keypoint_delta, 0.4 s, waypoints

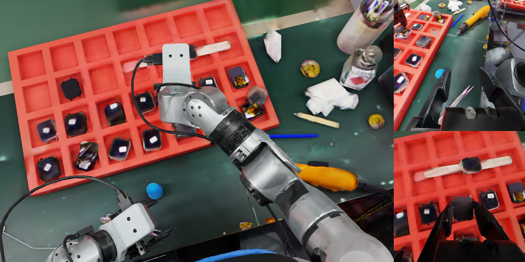R -37 664 303, -3 82 57, 100 0 5, 34. L -63 637 39, 70 58 42, 52 -1 -85, 49. Camera 716, 0 96 30, 100 0 0

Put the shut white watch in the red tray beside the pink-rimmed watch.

R497508497512495507491494507 L500500500502500497497500504
